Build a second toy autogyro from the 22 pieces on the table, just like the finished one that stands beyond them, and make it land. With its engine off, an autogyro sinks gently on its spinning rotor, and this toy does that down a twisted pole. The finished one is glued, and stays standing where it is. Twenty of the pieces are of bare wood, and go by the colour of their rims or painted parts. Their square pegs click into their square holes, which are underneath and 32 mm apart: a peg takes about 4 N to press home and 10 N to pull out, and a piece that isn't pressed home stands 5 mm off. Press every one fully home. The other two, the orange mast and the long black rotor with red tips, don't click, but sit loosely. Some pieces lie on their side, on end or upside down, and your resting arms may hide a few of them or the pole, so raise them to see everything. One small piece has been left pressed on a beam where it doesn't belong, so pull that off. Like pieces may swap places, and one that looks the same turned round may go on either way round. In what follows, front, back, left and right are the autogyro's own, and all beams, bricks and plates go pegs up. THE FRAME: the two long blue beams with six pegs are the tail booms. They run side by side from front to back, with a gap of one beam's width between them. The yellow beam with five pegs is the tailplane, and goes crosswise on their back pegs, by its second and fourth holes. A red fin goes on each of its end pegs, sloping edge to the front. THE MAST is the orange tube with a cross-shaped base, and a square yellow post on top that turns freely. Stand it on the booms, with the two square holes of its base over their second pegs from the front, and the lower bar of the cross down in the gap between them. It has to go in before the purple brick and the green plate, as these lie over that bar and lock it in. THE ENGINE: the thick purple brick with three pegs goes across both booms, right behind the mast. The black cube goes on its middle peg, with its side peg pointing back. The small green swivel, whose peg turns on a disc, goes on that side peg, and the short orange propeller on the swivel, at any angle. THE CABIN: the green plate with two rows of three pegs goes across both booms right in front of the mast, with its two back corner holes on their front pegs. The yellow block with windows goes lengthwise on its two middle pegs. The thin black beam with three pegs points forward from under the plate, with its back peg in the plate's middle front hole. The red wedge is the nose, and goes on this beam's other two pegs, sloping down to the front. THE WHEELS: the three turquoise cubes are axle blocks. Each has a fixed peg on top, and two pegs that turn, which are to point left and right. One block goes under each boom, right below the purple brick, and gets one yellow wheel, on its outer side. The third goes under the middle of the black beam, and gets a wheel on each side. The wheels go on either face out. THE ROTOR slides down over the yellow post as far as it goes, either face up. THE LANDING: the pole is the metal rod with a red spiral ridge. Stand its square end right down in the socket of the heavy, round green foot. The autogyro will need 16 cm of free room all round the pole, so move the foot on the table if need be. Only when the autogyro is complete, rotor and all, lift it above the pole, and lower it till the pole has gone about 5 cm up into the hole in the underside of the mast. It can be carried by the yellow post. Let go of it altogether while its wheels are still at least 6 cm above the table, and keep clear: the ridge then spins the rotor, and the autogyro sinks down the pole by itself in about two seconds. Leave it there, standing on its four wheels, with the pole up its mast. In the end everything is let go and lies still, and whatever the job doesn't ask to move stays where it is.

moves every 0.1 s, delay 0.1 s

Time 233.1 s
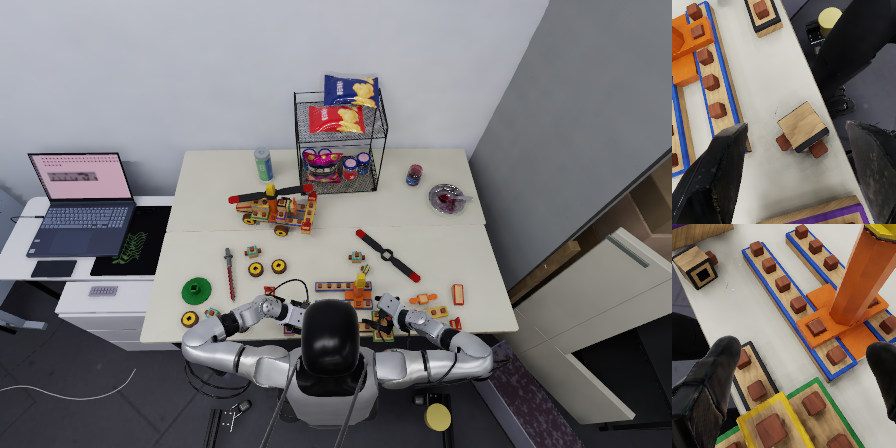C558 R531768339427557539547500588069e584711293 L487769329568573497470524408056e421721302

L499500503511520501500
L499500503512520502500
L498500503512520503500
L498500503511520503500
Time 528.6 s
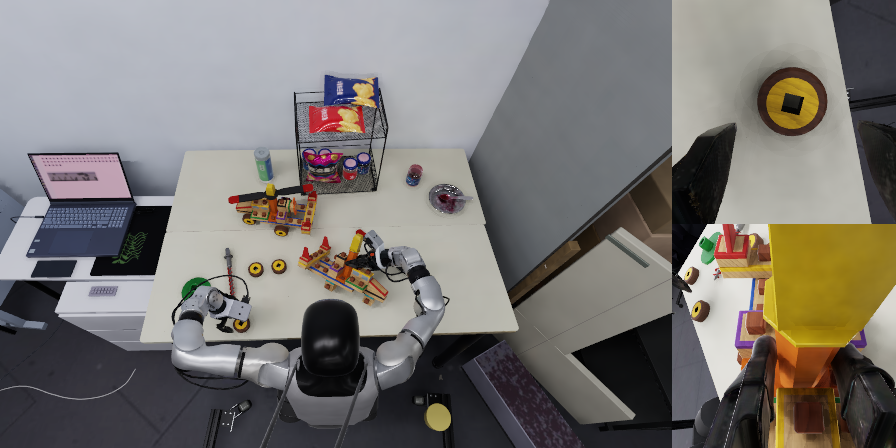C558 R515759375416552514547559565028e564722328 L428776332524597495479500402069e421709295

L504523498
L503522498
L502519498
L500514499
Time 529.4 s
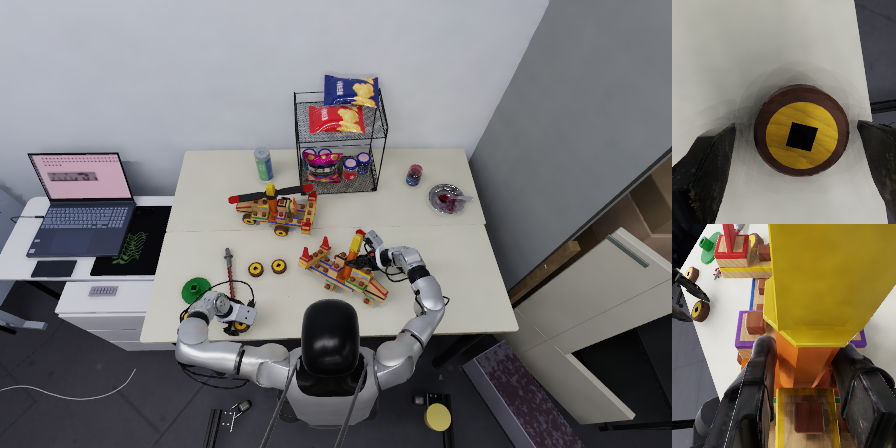C558 R515759375416552514547559565028e564722328 L431786332524597495479501402069e421713298

L499503498
L499502498499499500460
L499502498499499500460
L499502499499500500460
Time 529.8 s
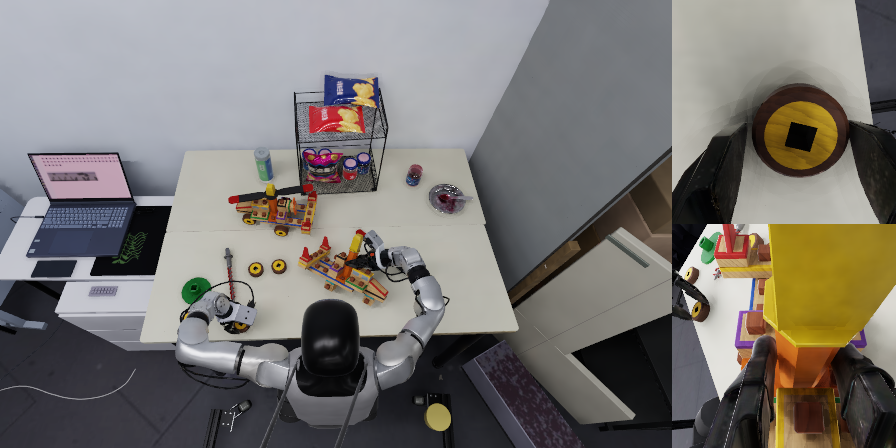C558 R515759375416552514547559565028e564722328 L430786332524597495480500402054e421713298

L500502499500500500460
L499501499500499500460
L500501499500499500460
L501491499
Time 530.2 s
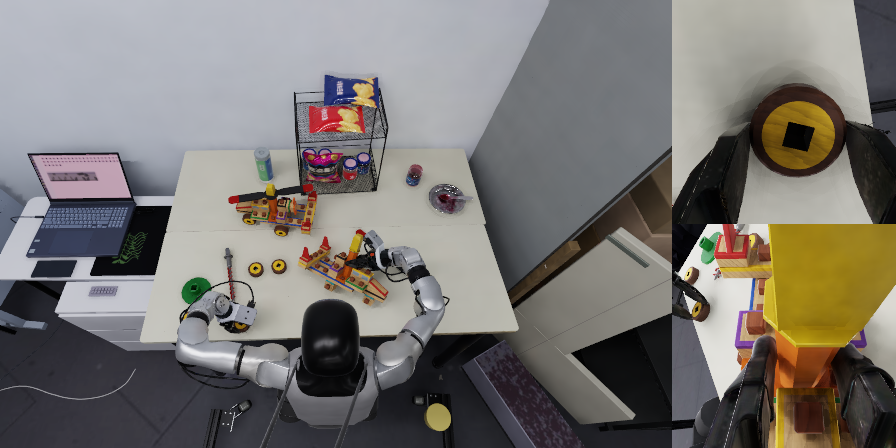C558 R515759375416552514547559565028e564722328 L430786332524597495479500402051e421713298

L501481499
L517472504504507497490
L534467513510513493490
L542471514513517493490
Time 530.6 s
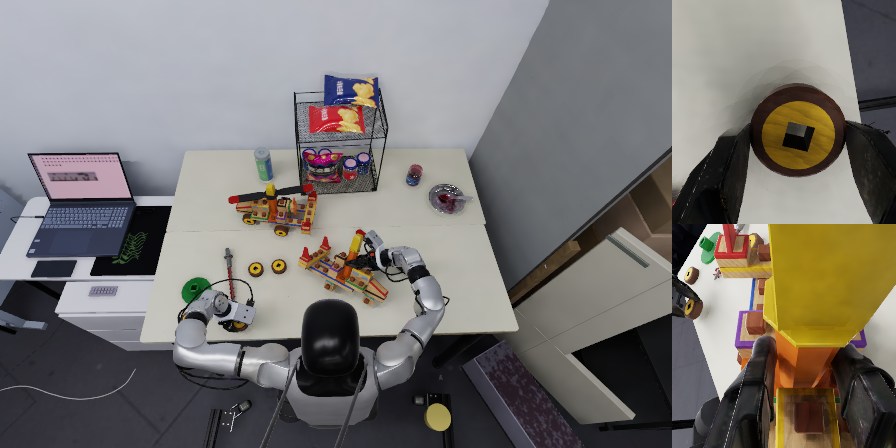C558 R515759375416552514547559565028e564722328 L432781333524597497477503403051e421710296

L541476513513517494490
L531484510511513496490
L531485511512512496490
L535485513514512496490
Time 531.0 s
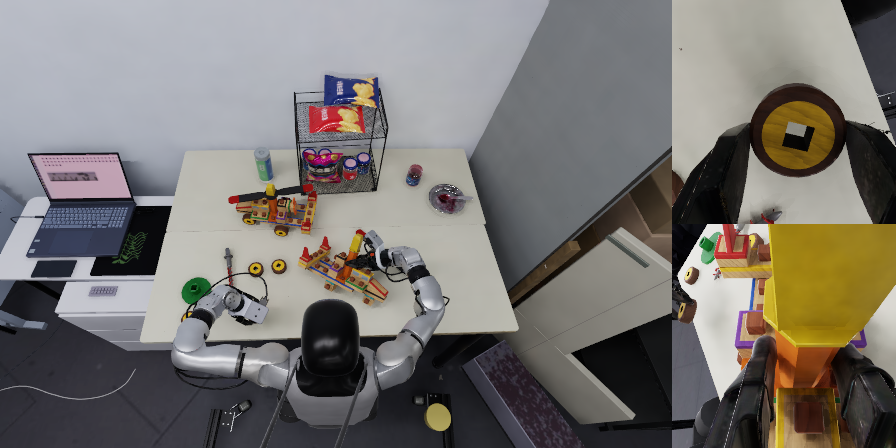C558 R515759375416552514547559565028e564722328 L444774336531595504462517409051e421708295

L530487511512510497490
L532489512513509496490
L537489513515510494490
L532490512513509495490
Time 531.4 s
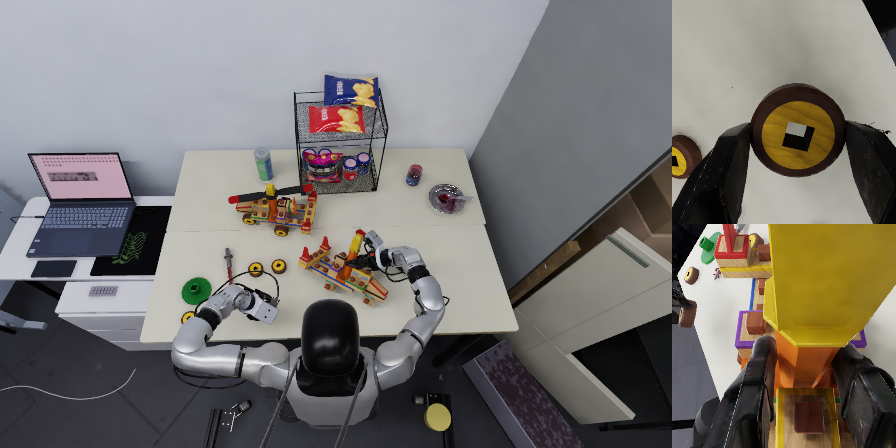C558 R515759375416552514547559565028e564722328 L454771340536592514453531417051e421708295

L533491512514506493490
L537491515516504491490
L531492511513504492490
L530493511512501489490
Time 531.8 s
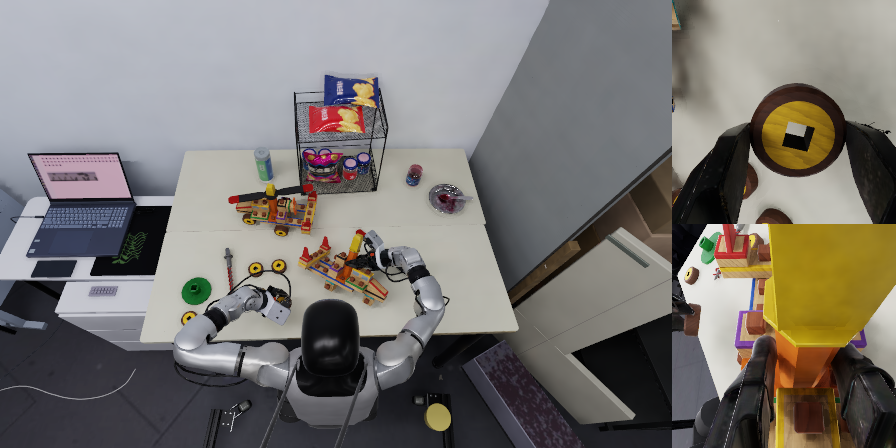C558 R515759375416552514547559565028e564722328 L466769344545586526452548426051e421709298

L533494513513498486490
L537495514512495482490
L533495514510493481490
L521496509506495487490e500515505
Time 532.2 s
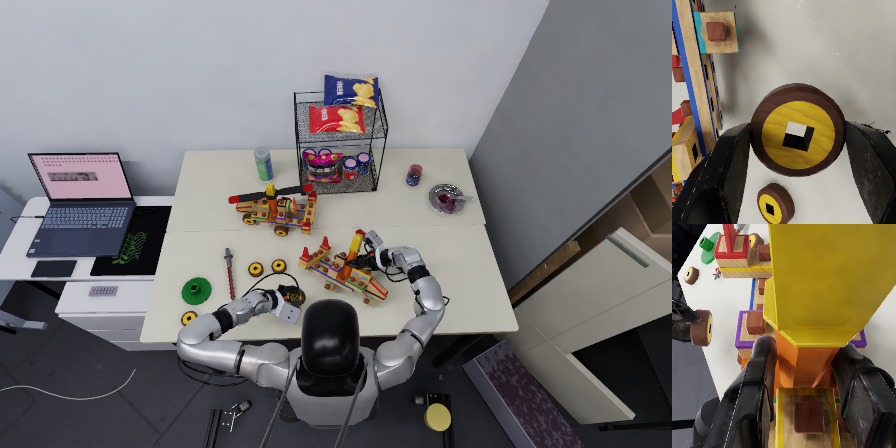C558 R515759375416552514547559565028e564722328 L476768349557572540465565432051e421713301

L518496508504495488490e500516504
L519493510505495487490
L520490512506495487490
L515493510503495490490
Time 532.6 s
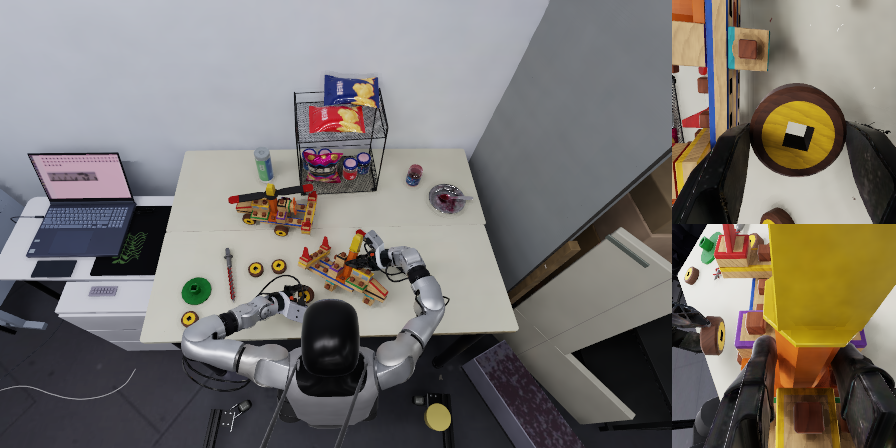C558 R515759375416552514547559565028e564722328 L482769351563562547481571433051e421719303

L512495509502495492490
L511496507502496493490
L510496506501497494490
L510496506501498494490
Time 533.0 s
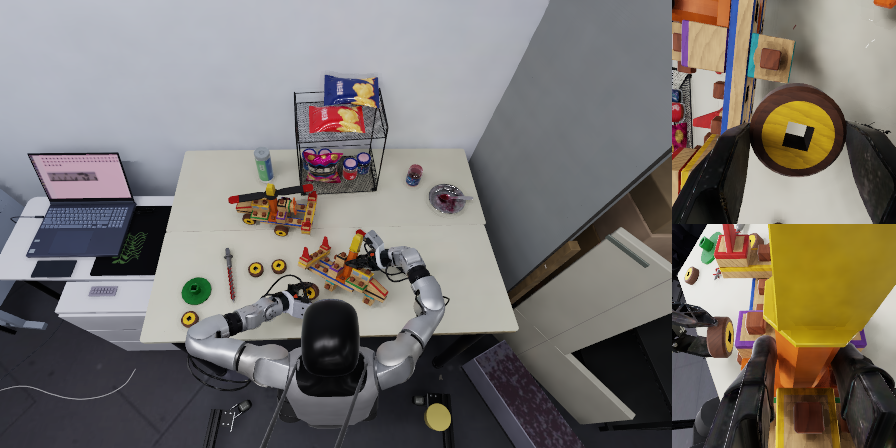C558 R515759375416552514547559565028e564722328 L486769354565555552491574433051e422723305

L510496506501498494490
L509496505501498494490
L506495503501499496490
L504494502502500497490
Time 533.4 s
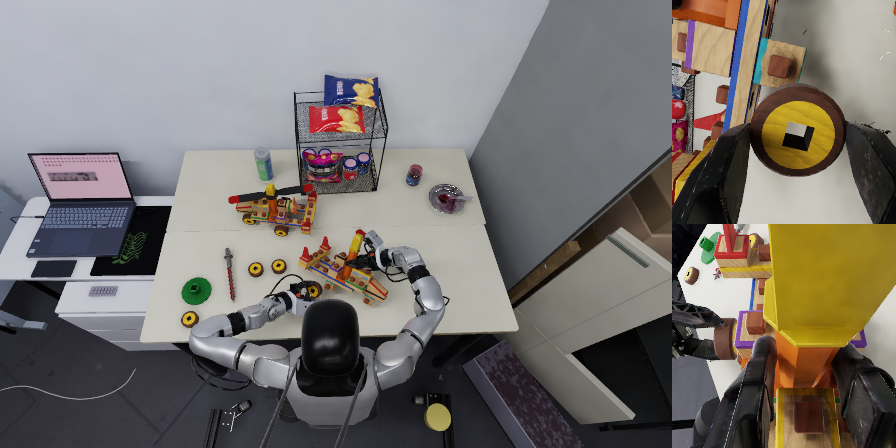C558 R515759375416552514547559565028e564722328 L488770356566552554497574433051e423725306

L504494501
L504494501
L505494500
L505494500
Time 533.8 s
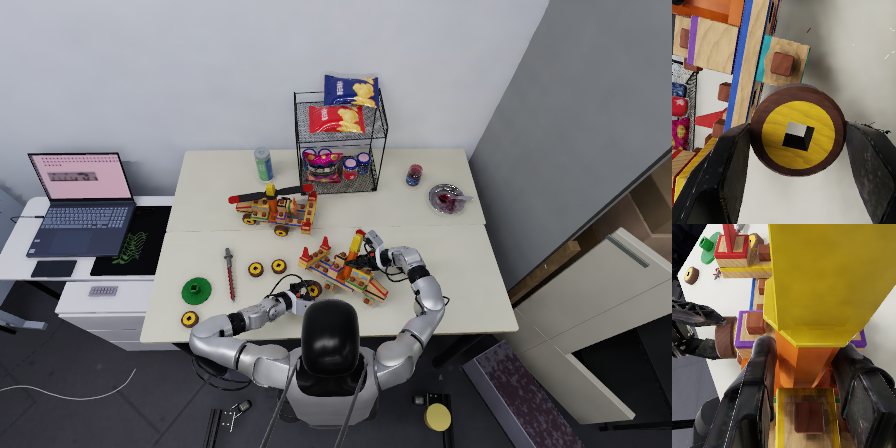C558 R515759375416552514547559565028e564722328 L488770356566551555499574433051e423725306

L504496500
L503497499
L502498500
hold
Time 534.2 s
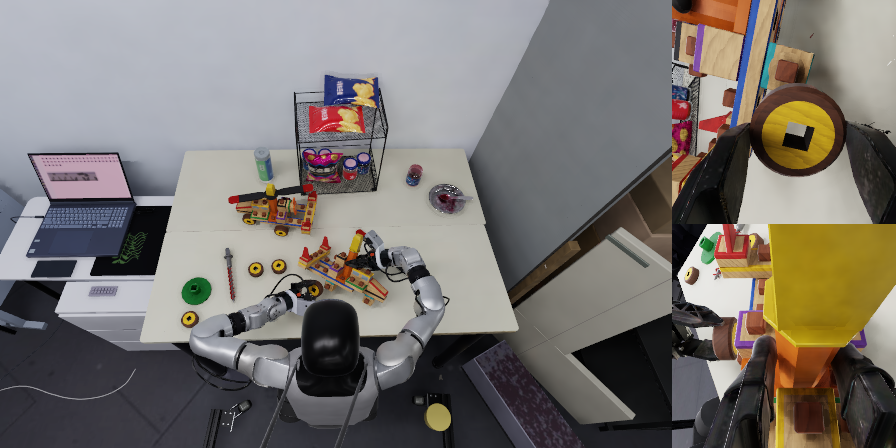C558 R515759375416552514547559565028e564722328 L489769356567550555499575433051e423725306

hold
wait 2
L506498499
L510496497
L512496497
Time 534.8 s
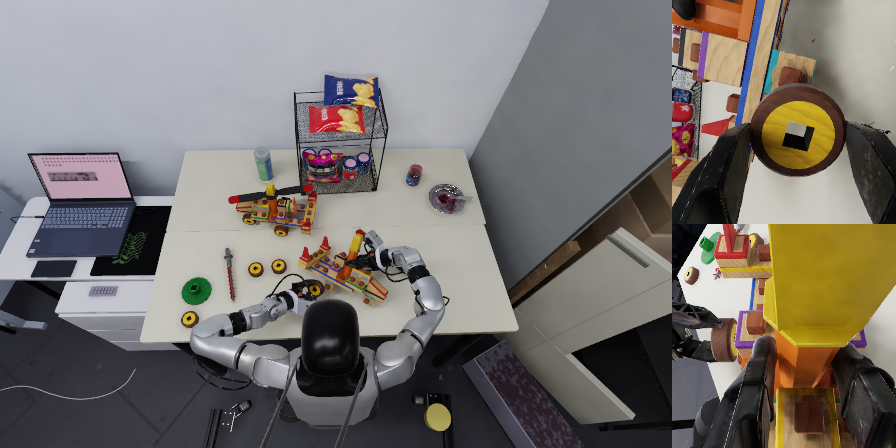C558 R515759375416552514547559565028e564722328 L490768356568549555499575434051e424726307

L509497498499500502490
L508498498
L505499499
L505500498
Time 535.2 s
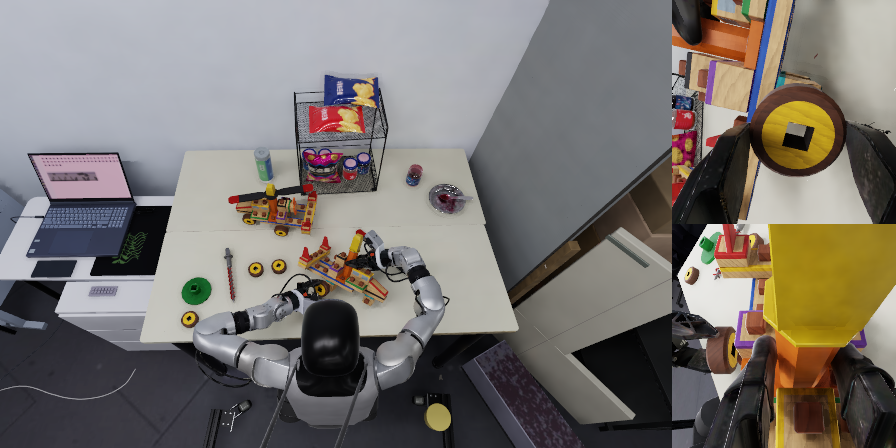C558 R515759375416552514547559565028e564722328 L494766355568550554498575434051e425727309

L504500499
L504500500
L503501501
L502502501
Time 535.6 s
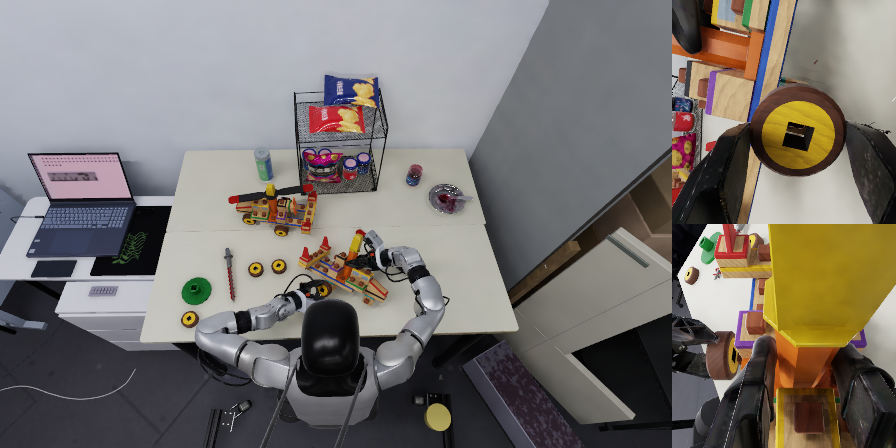C558 R515759375416552514547559565028e564722328 L496766355568550554498575434051e425728310

L502502501
L500502501
L499502501
L498502501
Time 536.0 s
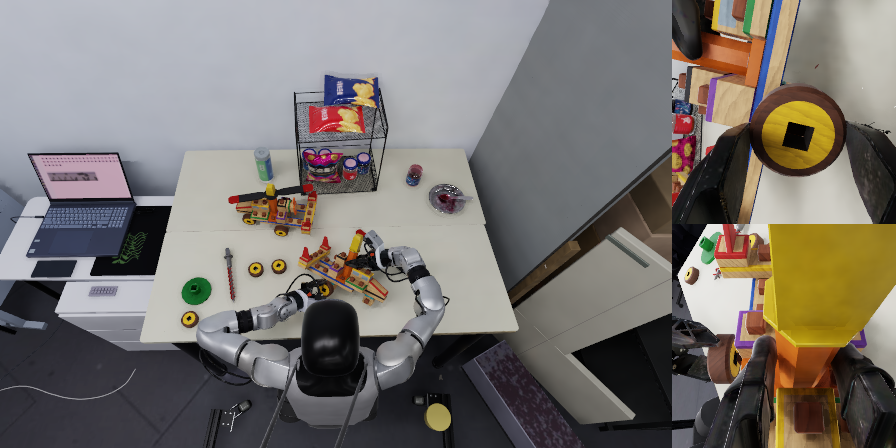C558 R515759375416552514547559565028e564722328 L497766355568550554498575434051e426728310

L498502501
L499502501
hold
hold
hold
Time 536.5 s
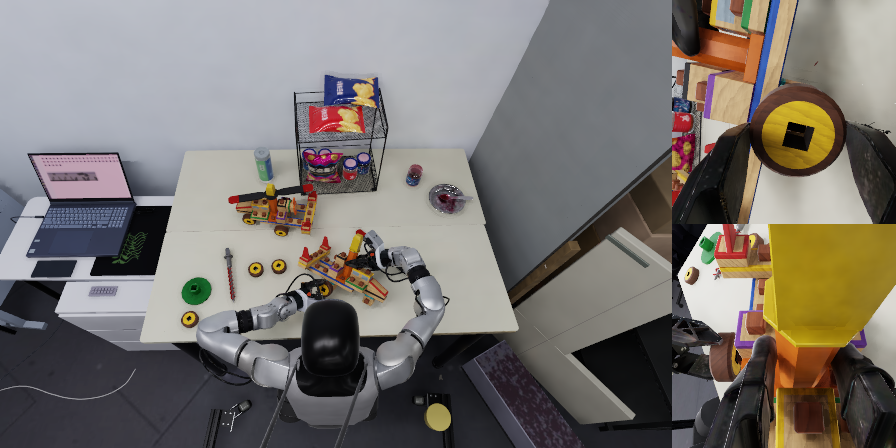C558 R515759375416552514547559565028e564722328 L497766355567550554497575434051e426728311

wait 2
L500501500
L500502500
L500502501
L501501501
L501501502
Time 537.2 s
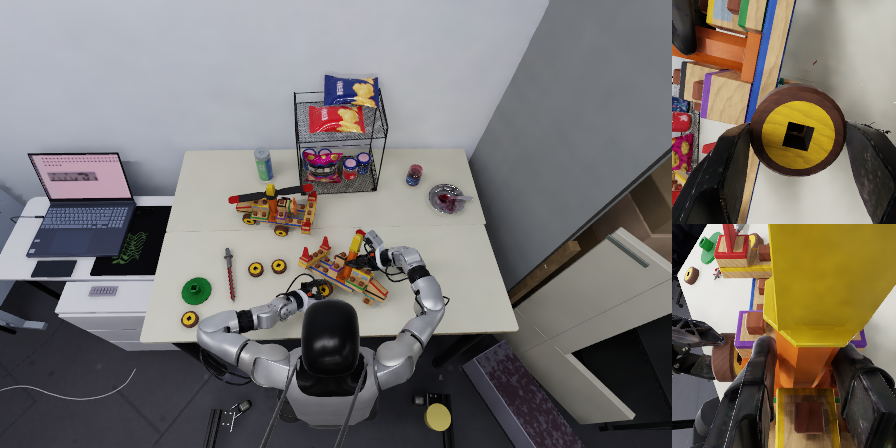C558 R515759375416552514547559565028e564722328 L497767356567551554498575433051e426728311

hold
hold
L500500501
L501500500
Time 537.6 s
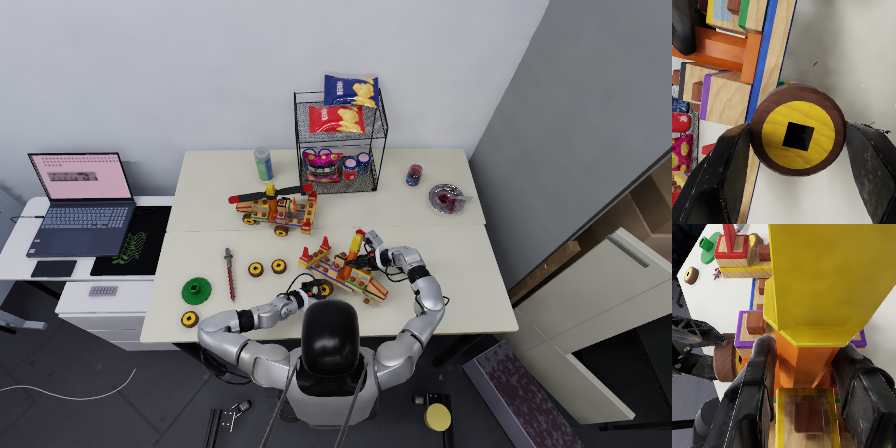C558 R515759375416552514547559565028e564722328 L497767356567551554498574433051e427729311

L501501500
L500501499
L500502499
L499501499
L498501500
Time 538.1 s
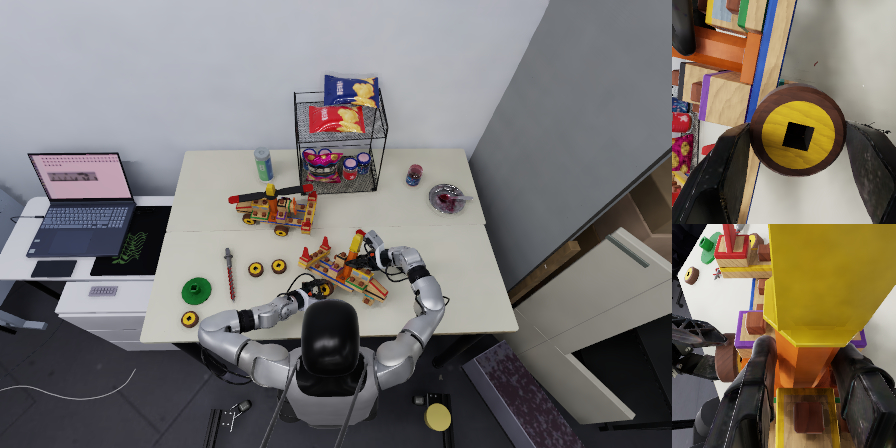C558 R515759375416552514547559565028e564722328 L497767356567550554498575434051e427729311

L498501500
L498500501
L499500501
L499499502
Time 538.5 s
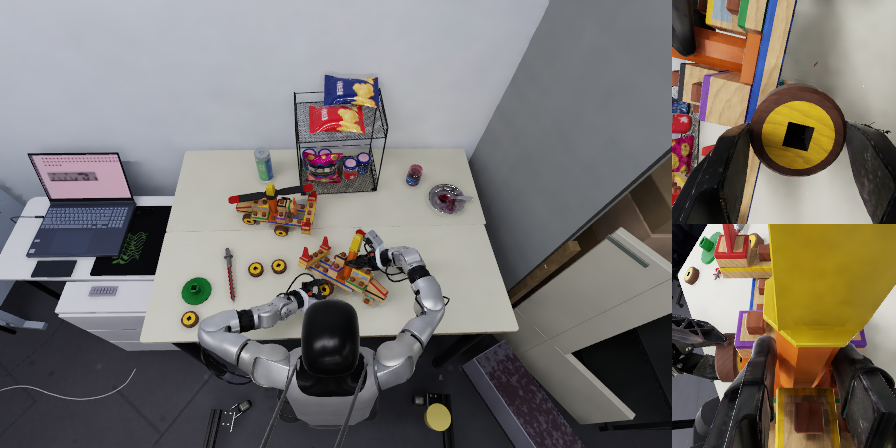C558 R515759375416552514547559565028e564722328 L497767356568550554498575434051e427729311

L500501502
L501502501
L501502501
hold
